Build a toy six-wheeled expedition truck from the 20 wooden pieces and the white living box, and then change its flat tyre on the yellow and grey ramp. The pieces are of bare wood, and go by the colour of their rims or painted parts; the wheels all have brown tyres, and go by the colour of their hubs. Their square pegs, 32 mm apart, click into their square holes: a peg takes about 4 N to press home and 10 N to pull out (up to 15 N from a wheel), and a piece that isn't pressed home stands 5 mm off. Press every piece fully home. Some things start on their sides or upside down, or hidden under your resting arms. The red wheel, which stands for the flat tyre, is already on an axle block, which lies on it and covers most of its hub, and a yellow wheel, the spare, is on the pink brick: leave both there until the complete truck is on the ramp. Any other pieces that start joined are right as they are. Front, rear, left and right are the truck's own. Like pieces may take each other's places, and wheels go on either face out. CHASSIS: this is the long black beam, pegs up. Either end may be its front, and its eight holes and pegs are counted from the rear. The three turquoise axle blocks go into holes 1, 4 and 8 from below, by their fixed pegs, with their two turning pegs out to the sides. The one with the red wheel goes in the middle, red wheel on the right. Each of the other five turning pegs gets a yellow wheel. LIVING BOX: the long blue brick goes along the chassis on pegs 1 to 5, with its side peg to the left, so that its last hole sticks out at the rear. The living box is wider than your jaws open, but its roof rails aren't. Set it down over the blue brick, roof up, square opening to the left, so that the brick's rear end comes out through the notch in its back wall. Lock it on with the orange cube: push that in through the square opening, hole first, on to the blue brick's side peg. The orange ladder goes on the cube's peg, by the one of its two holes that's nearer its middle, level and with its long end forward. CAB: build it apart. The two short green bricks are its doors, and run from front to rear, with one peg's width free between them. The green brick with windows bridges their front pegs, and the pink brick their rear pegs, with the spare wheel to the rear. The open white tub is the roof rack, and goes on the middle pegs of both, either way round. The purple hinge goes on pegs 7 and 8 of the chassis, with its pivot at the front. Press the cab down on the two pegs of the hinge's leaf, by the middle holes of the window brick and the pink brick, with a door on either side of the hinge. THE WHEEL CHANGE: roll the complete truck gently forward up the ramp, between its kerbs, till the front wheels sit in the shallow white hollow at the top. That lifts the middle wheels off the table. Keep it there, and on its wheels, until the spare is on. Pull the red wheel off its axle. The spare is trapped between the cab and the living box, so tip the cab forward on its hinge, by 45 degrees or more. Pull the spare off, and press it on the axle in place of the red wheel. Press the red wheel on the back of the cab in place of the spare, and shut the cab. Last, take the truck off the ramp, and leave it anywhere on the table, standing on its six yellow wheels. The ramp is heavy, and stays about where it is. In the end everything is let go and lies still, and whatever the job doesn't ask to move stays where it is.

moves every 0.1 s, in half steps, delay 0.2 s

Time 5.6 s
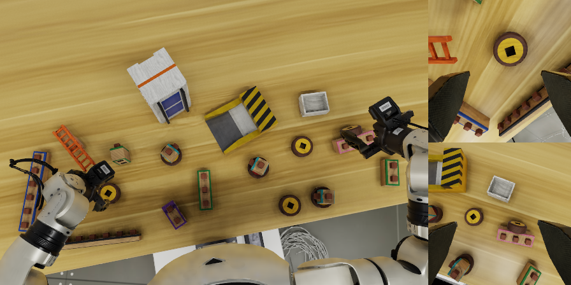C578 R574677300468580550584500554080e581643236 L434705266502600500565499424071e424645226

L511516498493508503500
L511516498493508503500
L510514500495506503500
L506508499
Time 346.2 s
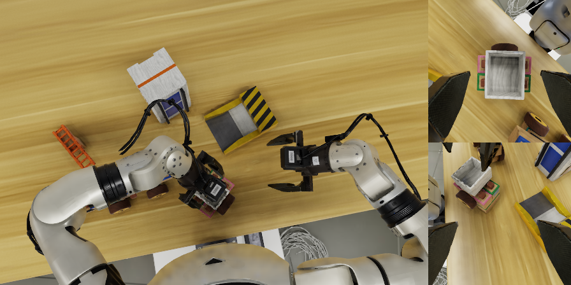C578 R527683280426568499497498600079e581640238 L498689263538587469441497419070e441637255

hold
hold
hold
hold
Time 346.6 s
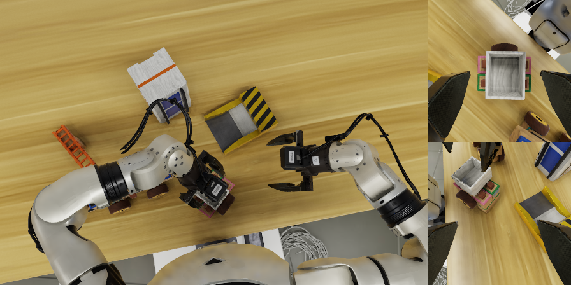C578 R527683280426568499497498600079e581640238 L498689264538587469440497420070e441637256

hold
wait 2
L501522496502502498500
L501540496504504499500
L500542498
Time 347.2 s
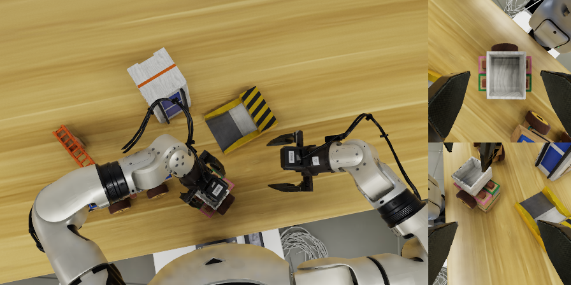C578 R527683280426568499496498600079e581640238 L498689263537588469439497421070e442638256

L500536500
L500534500
L500530500
L500520502
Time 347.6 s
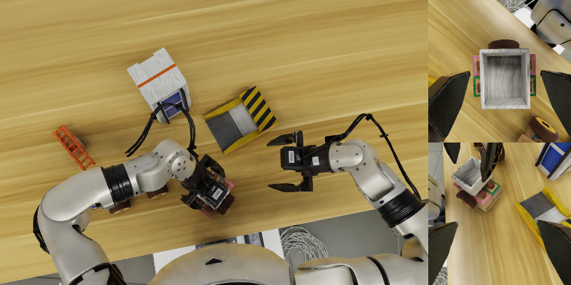C578 R527683280426568499496498600079e581640238 L498696263536588469438499422070e443641256

L500516502
L500518500
L500520498
L500520500
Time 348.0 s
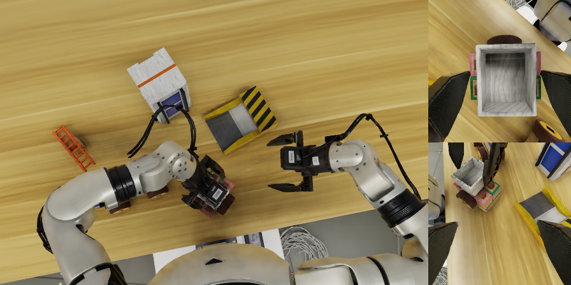C578 R527683280426568499496498600079e581640238 L498699263536588470438499422070e443643256

L500518500
L500514500
L500508498
L500504498
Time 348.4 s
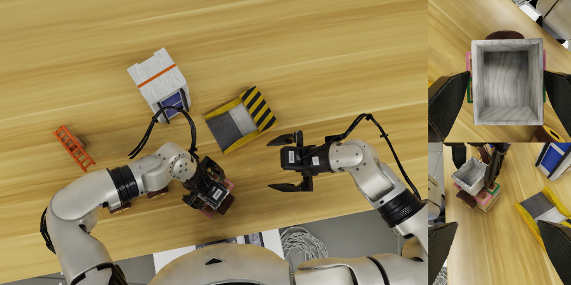C578 R527683280426568499496498600079e581640238 L498702263536588470438499422070e444644255

L500504498
L500504498
L500504498
hold
hold
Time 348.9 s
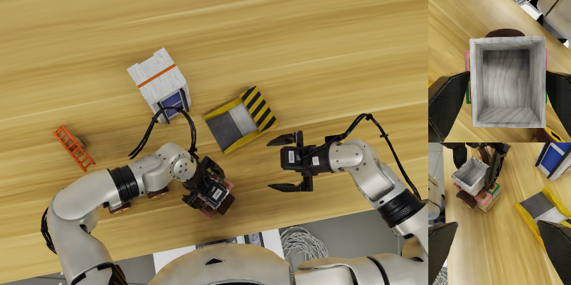C578 R527683280426568499496498600079e581640238 L498702263536588470438499422070e444645255

hold
hold
L500500500500500500460
L500500500500500500460
L500500500500500500460
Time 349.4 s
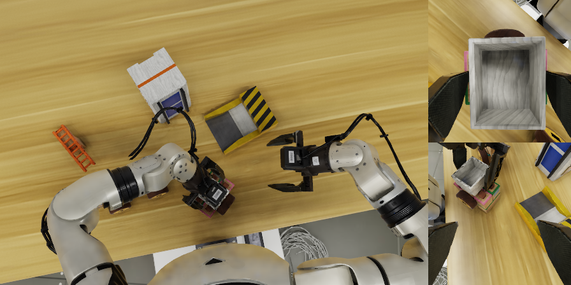C578 R527683280426568499496498600079e581640238 L498703263537588470438499421056e444645255

L500500500500500498460
L500500500500500500460
L500500500500500500460
hold
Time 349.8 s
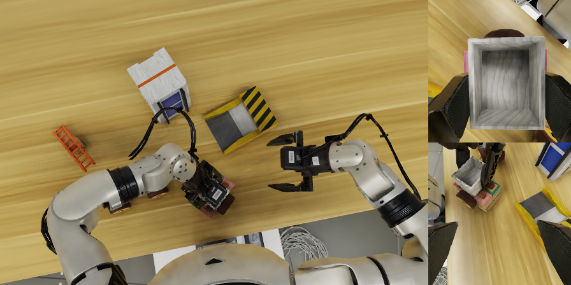C578 R527683280426568499496498600079e581640238 L498703263537588470438499422052e444645255

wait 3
L503466496500498500490
L507434495500494500490
L523408484501480496490
L538404473499468496490
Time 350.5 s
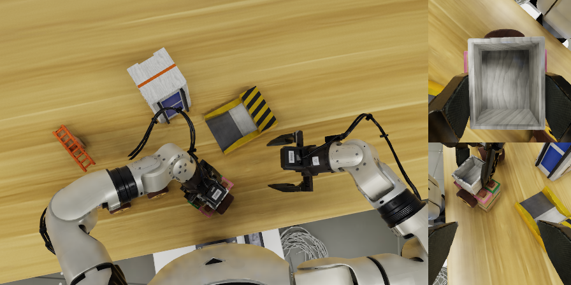C578 R527683280426568499496498600079e581640238 L498700263536589471439499421052e443643255

L525406474498458498490
L510408481498456498490
L483412493498454498490
L468414498498456498490
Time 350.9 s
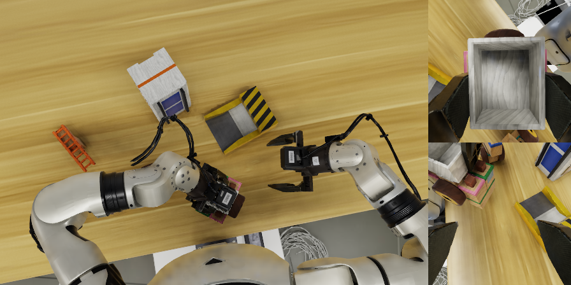C578 R527683280426568499496498600079e581640238 L502683260543588481460499408052e440636255

L450420507500454498490
L441426509500456498490e459474461
L435438512500460498490
L434448514500464498490
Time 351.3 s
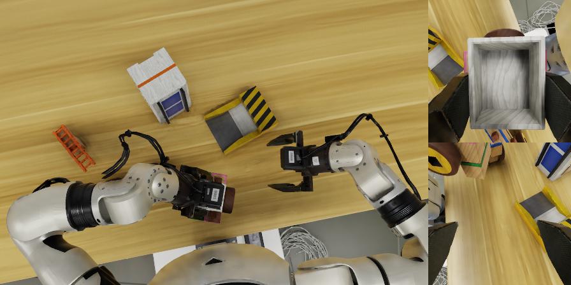C578 R527683280426568499496498600079e581640238 L496671261547588492484499401052e434631251

L446460514500472498490
L447468512501476496490
L438472515501476496490
L427470521503472496490
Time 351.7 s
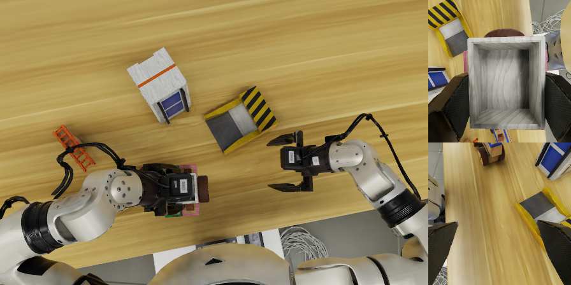C578 R527683280426568499496498600079e581640238 L484663263547588503506500400052e427627241

L455476520505482497490
L452482517503486496490
L442486517503484496490
L420486525504478499490
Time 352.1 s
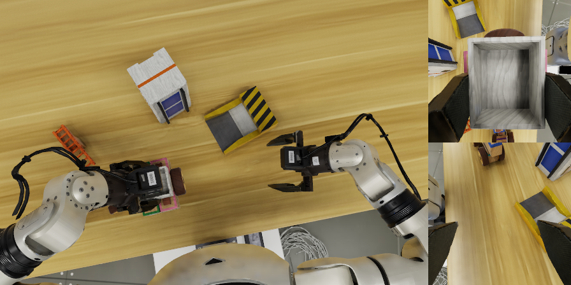C578 R527683280426568499496498600079e581640238 L473659265548588509521498402052e423623229

L450486519505488497490
L446490518504494499490
L436498514502496498490
L415502518502494500490
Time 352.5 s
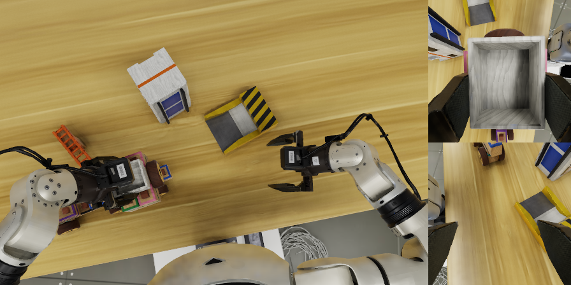C578 R527683280426568499496498600079e581640238 L463658267547587514531499405052e422621222

L440498515
L439504513
L431510509
L415516510
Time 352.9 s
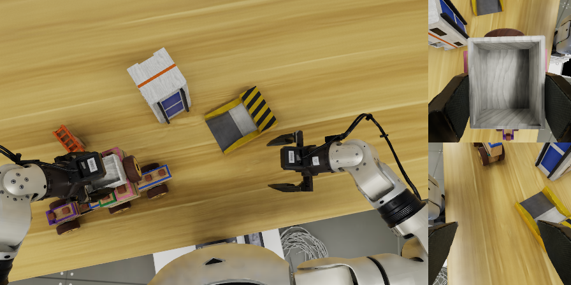C578 R527683280426568499496498600079e581640238 L451659270548587515532498405052e422621218

L437508510
L438516506
L435524502
L424530502
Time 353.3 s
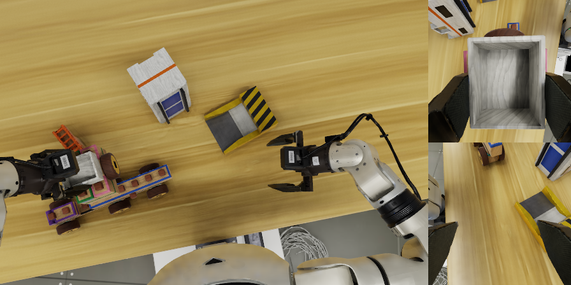C578 R527683280426568499496498600079e581640238 L440663271548587515532498405052e421622218

L441518501
L449518498
L456518498
L460518496
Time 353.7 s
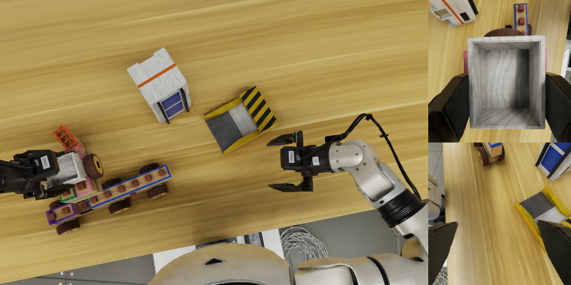C578 R527683280426568499496498600079e581640238 L430668272548587515532499405052e421626220

L464512497
L470510496
L474508497
L476506495
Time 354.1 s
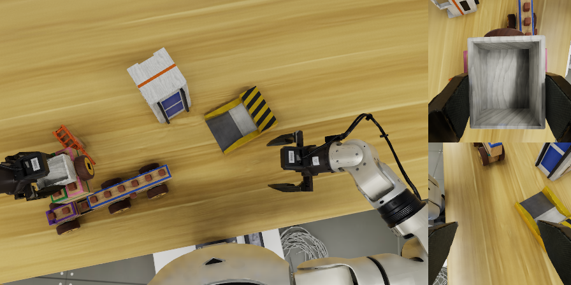C578 R527683280426568499496498600079e581640238 L425672272548587515532499405052e421628222

L479506494e501494504
L481504494e501492504
L483504495
L484504497
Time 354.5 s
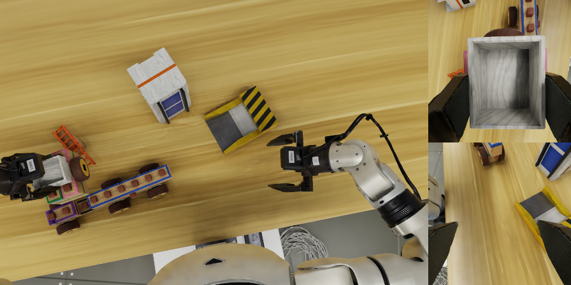C578 R527683280426568499496498600079e581640238 L422674271547587515532499405052e421629224

L490498500
L494492499
L496492499
L496492499
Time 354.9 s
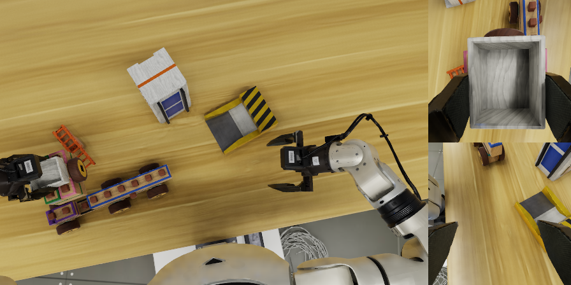C578 R527683280426568499496498600079e581640238 L421675271547587515532499405052e421630225

L494492499
L496492499
L498494502
L498496502
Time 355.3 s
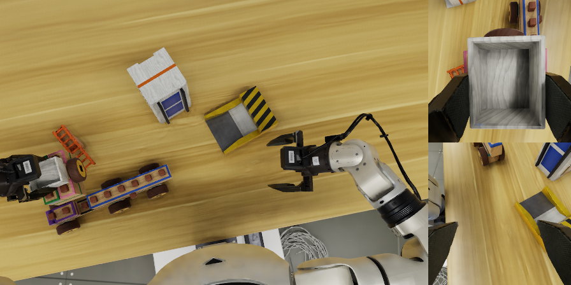C578 R527683280426568499496498600079e581640238 L420675271547587515533499405052e421629225

hold
hold
hold
hold
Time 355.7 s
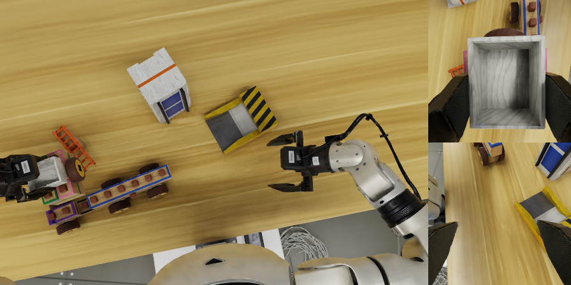C578 R527683280426568499496498600079e581640238 L420674271547587516533499406052e421629224

L498502481
L493504462500498502490
L493506450
L498504455
L498506455502500500490
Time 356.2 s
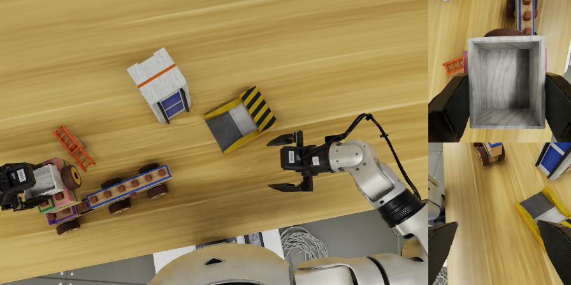C578 R527683280426568499496498600079e581640238 L418675265545588516535499406052e421627220

L496506458
L498506469
L501508476
L496508477
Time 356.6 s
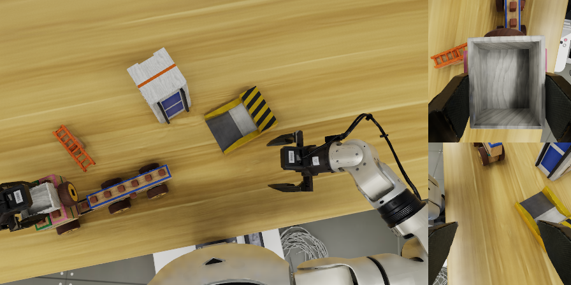C578 R527683280426568499496498600079e581640238 L417675258545588516535499406052e421624215

L496510477
L496508481498498502490
L495506485
L498512489
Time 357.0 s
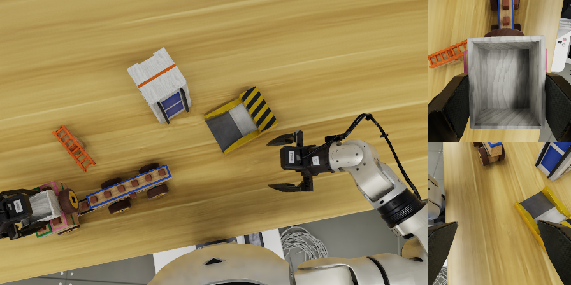C578 R527683280426568499496498600079e581640238 L417676254545588516534500406052e422622213

L500518492
L497522493
L497518493
L495512493
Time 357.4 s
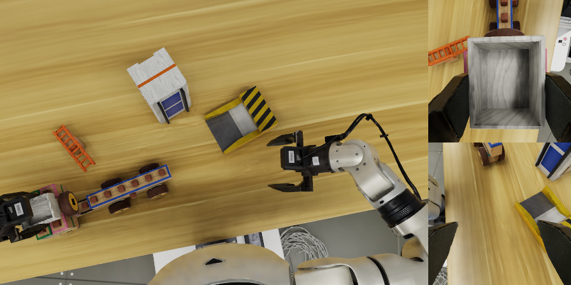C578 R527683280426568499496498600079e581640238 L417678254545588517534500406052e422622213

L496508491
L496508491
L496508491
L496508491
L497506493
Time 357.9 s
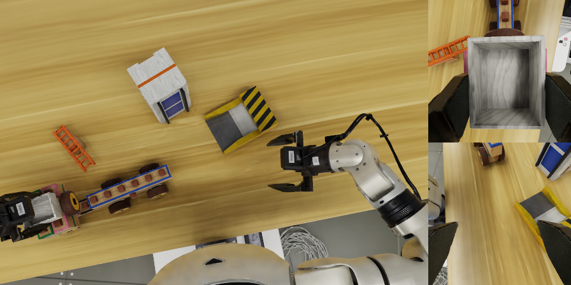C578 R527683280426568499496498600079e581640238 L417679254545588517535500406052e421623213

L498504498
L500502498
hold
hold
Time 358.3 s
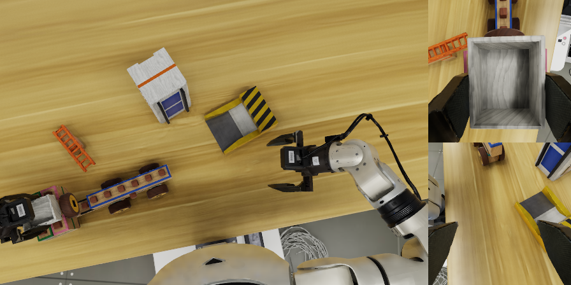C578 R527683280426568499496498600079e581640238 L417679253545588516535499406052e421623213

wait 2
L498502500
L496506499
L496512499
L498516500
L500512500
L500512500
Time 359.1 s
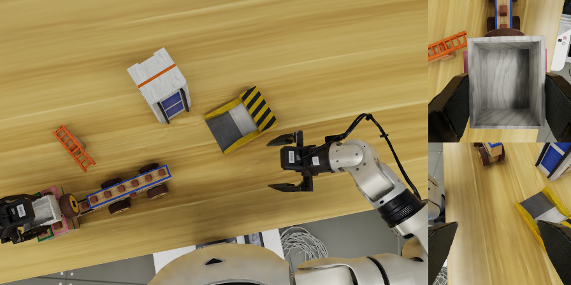C578 R527683280426568499496498600079e581640238 L417681253545588516535499406052e421624213

L500514500
L500512500
L500514500
L500516500
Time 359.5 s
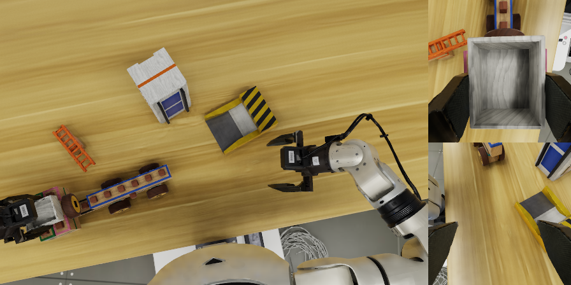C578 R527683280426568499496498600079e581640238 L417683253545588516535499406052e421625214

L500514500
L500506500
hold
hold
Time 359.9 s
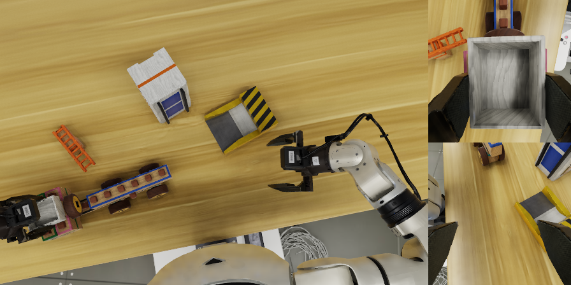C578 R527683280426568499496498600079e581640238 L417685253545588516535499406052e421627214

hold
L500504500500500498490
L500504500501502496490
L500506500
L500506500
L502506502
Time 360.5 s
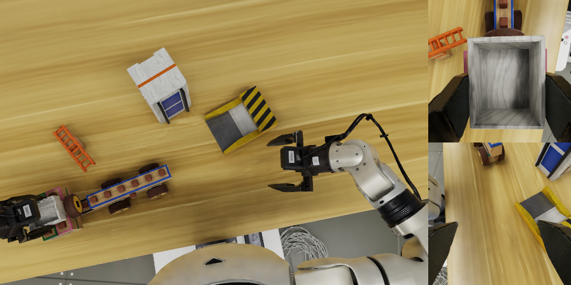C578 R527683280426568499496498600079e581640238 L416686253545588516535499406052e421628215

L500506502
L500508500
L500508500
L500506498
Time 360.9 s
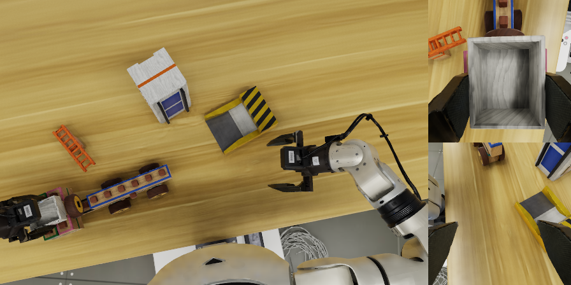C578 R527683280426568499496498600079e581640238 L416687253546587516535499406052e421629215

L502506498
L502506500
L502506500
L502504500
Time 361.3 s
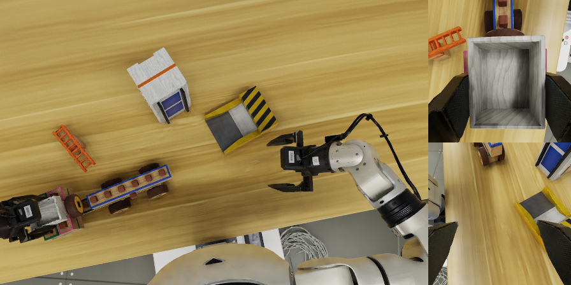C578 R527683280426568499496498600079e581640238 L416687253546587516534499406052e421629215

L500504500
L500504500
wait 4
L503512496
L503520494498500500490
L504528489494500499490
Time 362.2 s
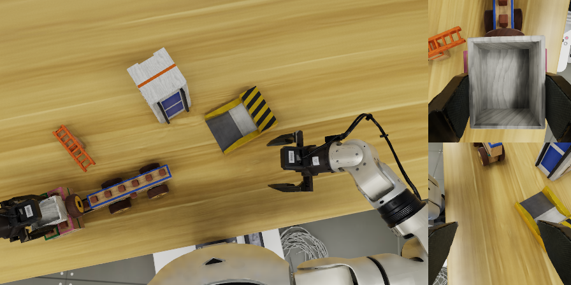C578 R527683280426568499496498600079e581640238 L417688253546587516534499406052e421629215

L505532485492500498490
L505530485492498498490
L505528487492498498490
L505526487492498500490
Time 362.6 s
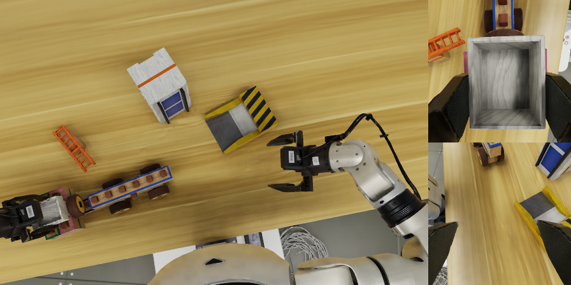C578 R527683280426568499496498600079e581640238 L417688253547587516532500405052e421630216

L501512494496496501490
L497496504502496502490
hold
hold
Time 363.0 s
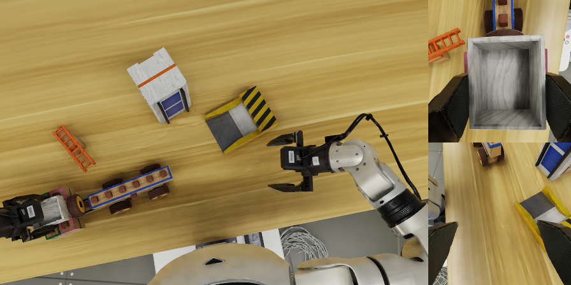C578 R527683280426568499496498600079e581640238 L417689253546587516533500405052e421630216

hold
hold
L498502498498498500521
L498502498498498500521
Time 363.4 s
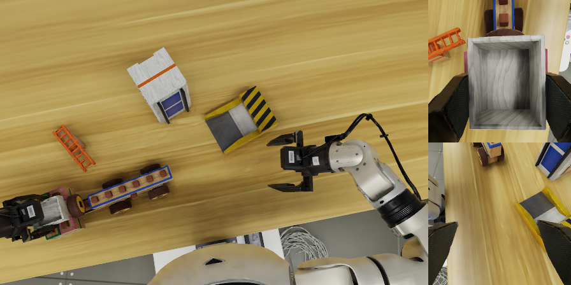C578 R527683280426568499496498600079e581640238 L417689253546587516533500406052e421630215

L498500498498498500517
L500496498
hold
hold
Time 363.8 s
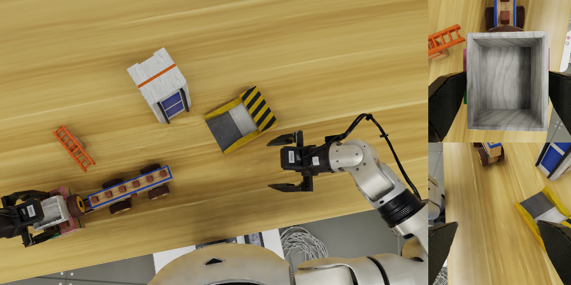C578 R527683280426568499496498600079e581640238 L416689253546587516535499406072e421630215

hold
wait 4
R522500494 L500478500502500500508
R543498488 L500456500500502500508
R536494495 L502442500500502500505
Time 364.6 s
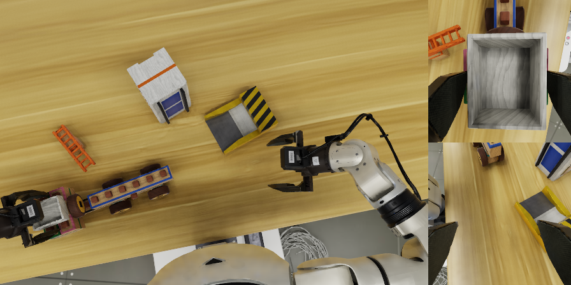C578 R528683280427568498496498600079e582640238 L417688253546587517535500406074e421629215

R513490505 L507440503
R499492506 L523446517503510507500
R500496502 L539452530507518516500
R500496502 L552470538507526526500
